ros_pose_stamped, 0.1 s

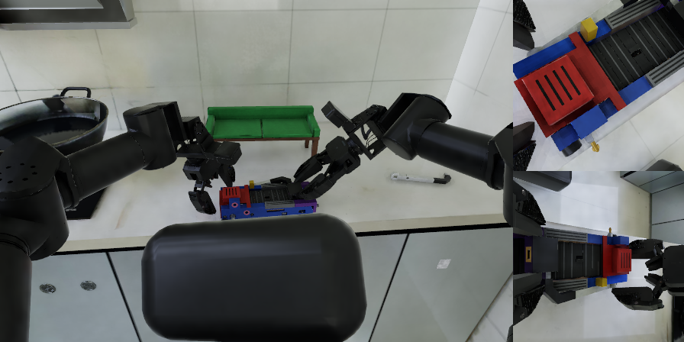R 576 -143 75, -2 74 -68, 100 2 0, 43. L 610 53 16, 8 -33 -94, -84 49 -25, 79. Camera -67 20 562, 83 -7 -55, -8 -100 0
right_pose: {position: {x: 0.5762, y: -0.1427, z: 0.0747}, orientation: {x: -0.641, y: -0.654, z: -0.280, w: 0.288}}
right_gripper: {position: 0.0431}
left_pose: {position: {x: 0.6099, y: 0.0528, z: 0.0157}, orientation: {x: 0.476, y: -0.863, z: 0.167, w: 0.044}}
left_gripper: {position: 0.0794}

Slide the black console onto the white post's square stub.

right_pose: {position: {x: 0.5808, y: -0.1428, z: 0.0737}, orientation: {x: -0.642, y: -0.654, z: -0.279, w: 0.287}}
right_gripper: {position: 0.0000}
left_pose: {position: {x: 0.6101, y: 0.0531, z: 0.0157}, orientation: {x: 0.476, y: -0.863, z: 0.167, w: 0.044}}
left_gripper: {position: 0.0800}
